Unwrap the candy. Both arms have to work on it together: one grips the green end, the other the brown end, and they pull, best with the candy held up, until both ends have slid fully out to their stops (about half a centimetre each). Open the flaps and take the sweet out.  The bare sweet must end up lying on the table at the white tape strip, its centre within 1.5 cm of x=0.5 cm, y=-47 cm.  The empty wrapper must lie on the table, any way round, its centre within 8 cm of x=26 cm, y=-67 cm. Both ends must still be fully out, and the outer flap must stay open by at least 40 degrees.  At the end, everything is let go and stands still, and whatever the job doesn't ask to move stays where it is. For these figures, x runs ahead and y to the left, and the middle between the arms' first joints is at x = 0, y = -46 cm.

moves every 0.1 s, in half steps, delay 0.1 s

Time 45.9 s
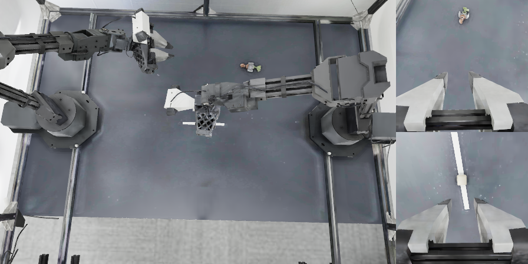C577 R507712311503600500515499599028 L479694361585551511513500401027

R492480501
R492484501
R496490498
R498496500
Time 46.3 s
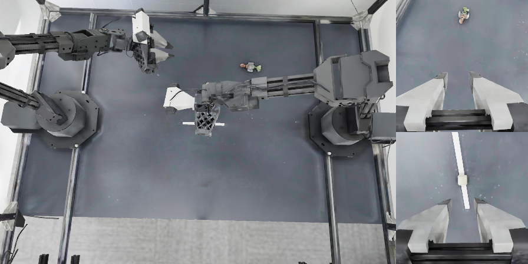C577 R506710311500600500515500599028 L479694361585551511513500401027

hold
hold
hold
hold
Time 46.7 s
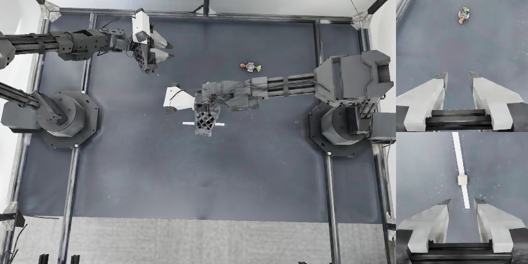C577 R506710311500600500515500599028 L479694361585551511513500401027

hold
hold
hold
hold
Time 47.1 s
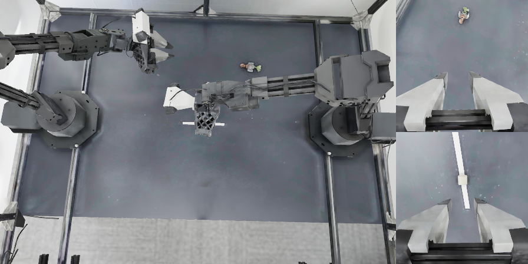C577 R506710311500600500515500599028 L479694361585551511513500401027

hold
hold
hold
hold
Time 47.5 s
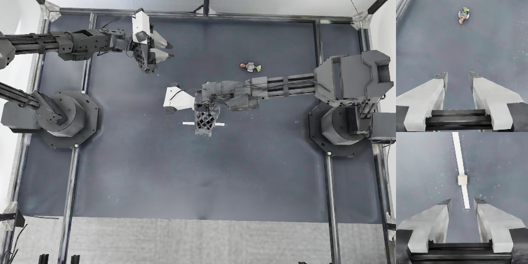C577 R506710311500600500515500599028 L479694361585551511513500401027

done
